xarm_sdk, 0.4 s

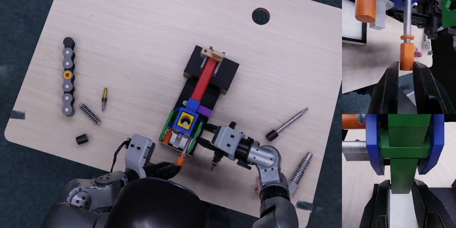R 249 -3 116, 9 95 -29, 100 -9 2, 20. L 152 17 163, 52 -63 -58, -10 -71 70, 13. Camera 112 11 1082, 16 5 -99, 32 -95 0
right.set_servo_cartesian([248.6, -3.3, 116.2, 177.0, -73.1, 87.6])
right.set_gripper_position(206)
left.set_servo_cartesian([152.0, 16.7, 162.8, 129.7, -25.4, 19.6])
left.set_gripper_position(139)

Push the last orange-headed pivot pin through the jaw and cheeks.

right.set_servo_cartesian([248.7, -3.8, 115.6, 177.2, -73.0, 87.4])
right.set_gripper_position(0)
left.set_servo_cartesian([153.7, 16.4, 162.9, 129.4, -25.0, 19.9])
left.set_gripper_position(0)
